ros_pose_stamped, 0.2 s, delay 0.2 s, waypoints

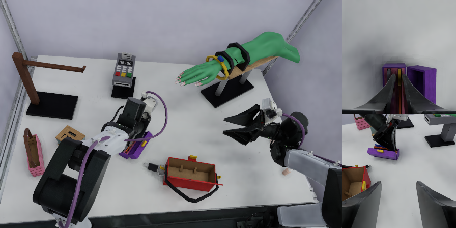R 300 -167 205, 31 95 3, 95 -31 -1, 50. L 368 115 59, 62 -40 -68, -54 -84 0, 11. Camera -118 200 859, 56 -21 -80, -11 -98 18
right_pose: {position: {x: 0.2997, y: -0.1666, z: 0.2055}, orientation: {x: -0.566, y: -0.407, z: -0.577, w: 0.426}}
right_gripper: {position: 0.0500}
left_pose: {position: {x: 0.3682, y: 0.1145, z: 0.0587}, orientation: {x: 0.880, y: -0.255, z: 0.383, w: 0.114}}
left_gripper: {position: 0.0111}

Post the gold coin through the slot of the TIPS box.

right_pose: {position: {x: 0.2987, y: -0.1659, z: 0.2059}, orientation: {x: -0.564, y: -0.409, z: -0.578, w: 0.425}}
right_gripper: {position: 0.0499}
left_pose: {position: {x: 0.3683, y: 0.1145, z: 0.0591}, orientation: {x: 0.881, y: -0.256, z: 0.382, w: 0.114}}
left_gripper: {position: 0.0000}
